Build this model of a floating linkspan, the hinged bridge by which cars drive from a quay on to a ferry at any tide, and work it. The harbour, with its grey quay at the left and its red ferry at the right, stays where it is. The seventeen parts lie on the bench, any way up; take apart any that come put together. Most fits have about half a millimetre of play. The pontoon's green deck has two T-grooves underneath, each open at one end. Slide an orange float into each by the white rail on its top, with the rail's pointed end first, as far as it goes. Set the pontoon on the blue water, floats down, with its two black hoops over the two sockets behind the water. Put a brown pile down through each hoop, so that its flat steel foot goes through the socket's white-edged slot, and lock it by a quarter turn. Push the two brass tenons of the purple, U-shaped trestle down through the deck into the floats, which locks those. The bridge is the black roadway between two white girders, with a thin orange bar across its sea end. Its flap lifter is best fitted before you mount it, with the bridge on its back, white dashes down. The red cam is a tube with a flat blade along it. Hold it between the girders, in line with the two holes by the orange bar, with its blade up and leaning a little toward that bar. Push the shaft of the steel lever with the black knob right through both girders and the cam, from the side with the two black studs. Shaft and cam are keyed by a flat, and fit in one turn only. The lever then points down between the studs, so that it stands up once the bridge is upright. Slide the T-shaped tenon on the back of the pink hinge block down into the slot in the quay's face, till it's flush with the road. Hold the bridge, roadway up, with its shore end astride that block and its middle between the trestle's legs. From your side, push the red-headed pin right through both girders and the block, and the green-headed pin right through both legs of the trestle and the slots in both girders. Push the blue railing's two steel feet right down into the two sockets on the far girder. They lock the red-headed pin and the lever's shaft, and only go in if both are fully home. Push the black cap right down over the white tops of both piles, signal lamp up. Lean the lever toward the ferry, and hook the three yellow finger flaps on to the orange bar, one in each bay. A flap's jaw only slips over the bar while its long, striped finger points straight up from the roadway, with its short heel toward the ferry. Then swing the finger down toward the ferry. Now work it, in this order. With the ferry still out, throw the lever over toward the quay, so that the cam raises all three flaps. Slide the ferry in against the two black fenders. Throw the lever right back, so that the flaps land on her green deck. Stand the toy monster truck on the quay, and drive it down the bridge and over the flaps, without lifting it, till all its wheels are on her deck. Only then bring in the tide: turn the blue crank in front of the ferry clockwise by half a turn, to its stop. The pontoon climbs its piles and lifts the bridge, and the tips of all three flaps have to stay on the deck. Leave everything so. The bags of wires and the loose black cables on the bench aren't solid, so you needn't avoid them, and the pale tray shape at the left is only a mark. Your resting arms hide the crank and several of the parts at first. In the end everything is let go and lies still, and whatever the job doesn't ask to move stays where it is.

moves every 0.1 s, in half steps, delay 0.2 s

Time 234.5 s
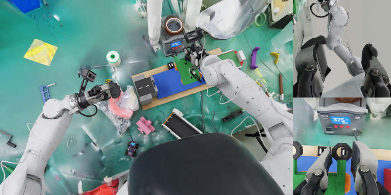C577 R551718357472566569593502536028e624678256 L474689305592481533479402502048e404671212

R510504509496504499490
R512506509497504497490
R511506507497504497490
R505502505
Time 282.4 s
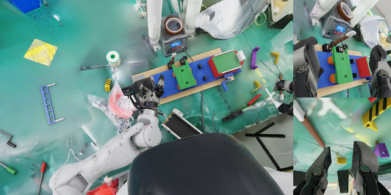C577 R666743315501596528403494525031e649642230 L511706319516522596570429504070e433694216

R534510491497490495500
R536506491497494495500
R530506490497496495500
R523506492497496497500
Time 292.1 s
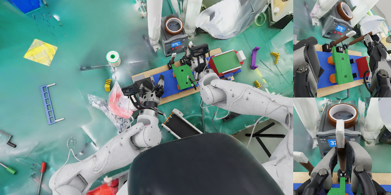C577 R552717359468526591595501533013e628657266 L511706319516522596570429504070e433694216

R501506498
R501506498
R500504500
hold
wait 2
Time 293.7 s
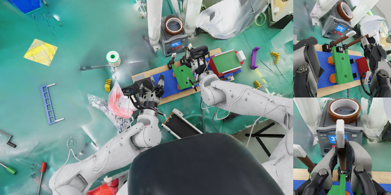C577 R552722358466526590594502535013e628659266 L511706319516522596570429504070e433694216

R500520500
R502516501
R502514501
R500512500
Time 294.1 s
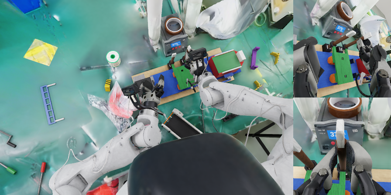C577 R552726358466526590594502535013e626661267 L511706319516522596570429504070e433694216

R500506500
hold
R500502500
R500506500
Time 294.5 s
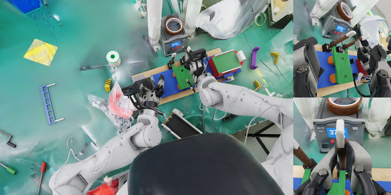C577 R552728358466526590594502535013e625662267 L511706319516522596570429504070e433694216

R500510500
R500514500
R500510500
R501504498
hold
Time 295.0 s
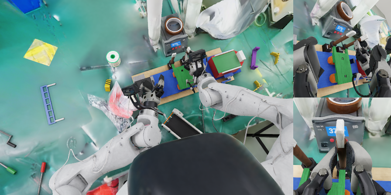C577 R552730358466526590594502535013e625663267 L511706319516522596570429504070e433694216

hold
R500504500
R500508500
R500510500
R500510500
R500506500
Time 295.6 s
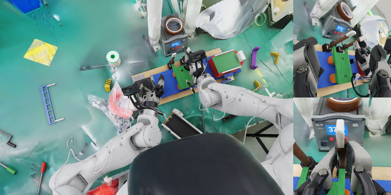C577 R552731358466526590594502535013e624663267 L511706319516522596570429504070e433694216

hold
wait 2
R500502500501500498515
R500502500501500498515
R501502498500500500512
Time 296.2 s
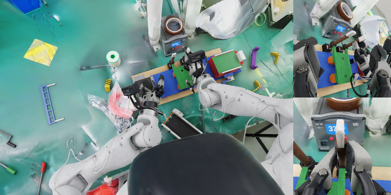C577 R552732358466526590594502535014e624664267 L511706319516522596570429504070e433694216

hold
hold
hold
hold
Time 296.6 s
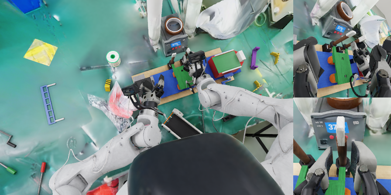C577 R552732358466526590594502535026e625663266 L511706319516522596570429504070e433694216

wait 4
R510494480
R518488457
R523466440
R523446432
R511436461484506498500
R498442491470512496500
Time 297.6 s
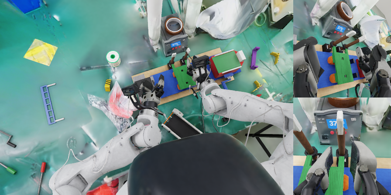C577 R556725348466525591594501535026e630659263 L511706319516522596570429504070e433694216

R487440511469512498500
R488448515468512497500
R489460516468512497500
R489462518468512497500e485484523
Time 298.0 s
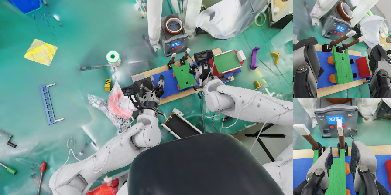C577 R557718347475546585596504526026e634652261 L511706319516522596570429504070e433694216

R488472515468512495505
R489476518468512495505
R489486518466512497505
R490488520466514497500
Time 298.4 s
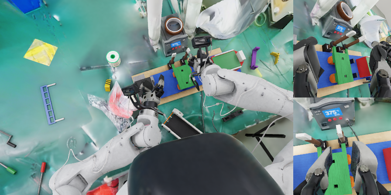C577 R556714349484567572599506516029e631648266 L511706319516522596570429504070e433694216

R491496518466514495500
R491504518466512495500
R494514515466512495500
R496516515471512494500
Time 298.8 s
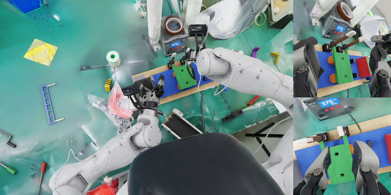C577 R554714351492584553600506505032e623644274 L511706319516522596570429504070e433694216

R495512511481508495500
R496512507486506496500
R499514504486506498500
R498514506486506498500
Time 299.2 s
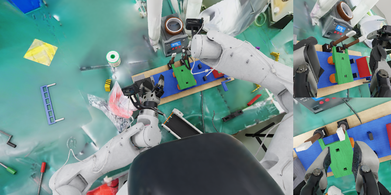C577 R553717353499593536600503496032e613640281 L511706319516522596570429504070e433694216

R498514506486504498500
R496514505486504498500
R499510504490504497500
hold
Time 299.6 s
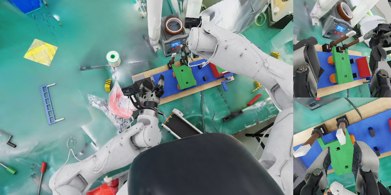C577 R553720354501596527600501493032e608640284 L511706319516522596570429504070e433694216

hold
hold
hold
R499524504500496500500
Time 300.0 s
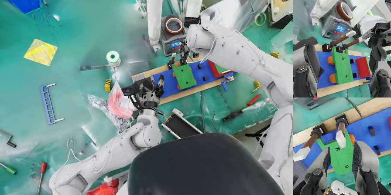C577 R553721354502597525600500492032e606640285 L511706319516522596570429504070e433694216

R498542508500492500500
R501544504500494500500
R503536505
R502530507
R500526506
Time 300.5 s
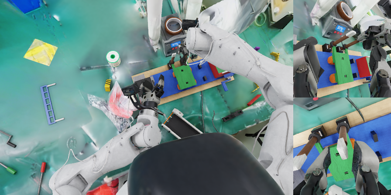C577 R553728356500597526600501496032e605643285 L511706319516522596570429504070e433694216

R498520506
R499516504
R499516504
R499516504
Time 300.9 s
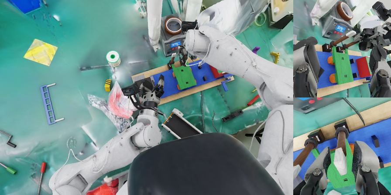C577 R553732357501597526600500496032e603645286 L511706319516522596570429504070e433694216

R499516504
R499512502
R500506500
hold
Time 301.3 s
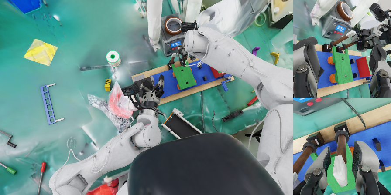C577 R553735357501597526600500496032e602647286 L511706319516522596570429504070e433694216

R498500501500500500468
R498500501500500500468
R498500499500500500480
R500500500500500500487
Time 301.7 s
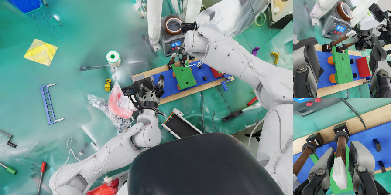C577 R553735358501597526600500496017e602647286 L511706319516522596570429504070e433694216

R500500500500500500488
R500500500500500500487
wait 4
R500500500500484500490
R498500499500468500490
R501500498500462500490
R501500498500462500490
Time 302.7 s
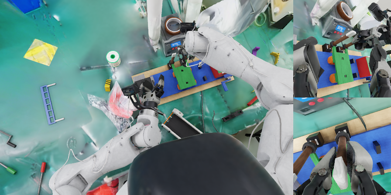C577 R552735358497597526600501507014e603646286 L511706319516522596570429504070e433694216

R501500498500462500490
R501500498500462500490
R501500498498464499490
R501500498499464498490
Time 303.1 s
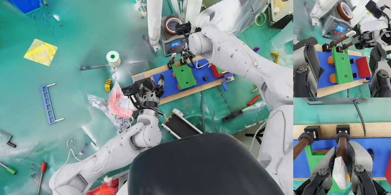C577 R552735358490596524594501535014e604644285 L511706319516522596570429504070e433694216

R501500498501464498490
R500500500500462500490e505506497
R502500501500462500490e502508499
R500500500500464500490
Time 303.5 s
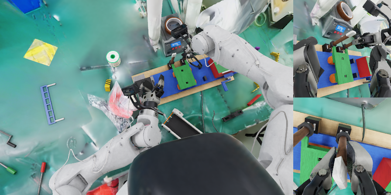C577 R551735357484597520580500560014e605644285 L511706319516522596570429504070e433694216

R502500499500466500490
R500500500500464500490
R500500500500464500490
R499500502501464498490
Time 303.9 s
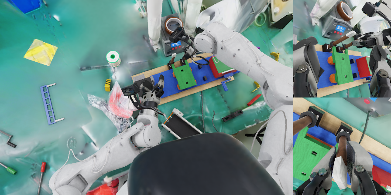C577 R551735357479597515561501579014e604644285 L511706319516522596570429504070e433694216

R499500502501462498490
R500500500500464500490
R500500500500464500490e489510503
R499500502500464500490
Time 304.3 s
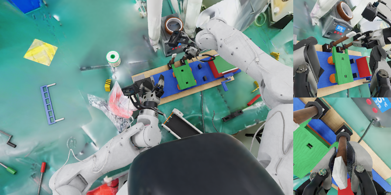C577 R551735357477597509540501592014e602644286 L511706319516522596570429504070e433694216

R498500501500464500490
R499500502500464500490
R499500502500480500490
hold
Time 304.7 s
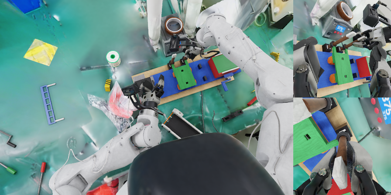C577 R551735356475597501510501600014e599646287 L511706319516522596570429504070e433694216

hold
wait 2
R500500500502500501514
R500500500502500501514
R501500498500500500511
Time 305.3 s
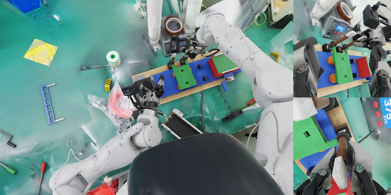C577 R551735357475597502508501600015e597646287 L511706319516522596570429504070e433694216

hold
hold
hold
hold
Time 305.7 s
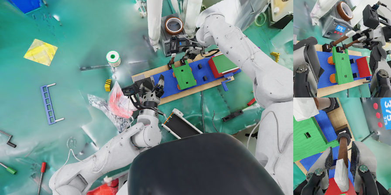C577 R551735356474597502508501600026e599645287 L511706319516522596570429504070e433693216

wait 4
R506478500 L500506506485504494500
R513456499 L500512515470508488500
R514434502 L497502520473506486500
R512426501 L497500520476506489500
R508432502 L500504516478506490500
R523440498502508501500 L497502518478506490500
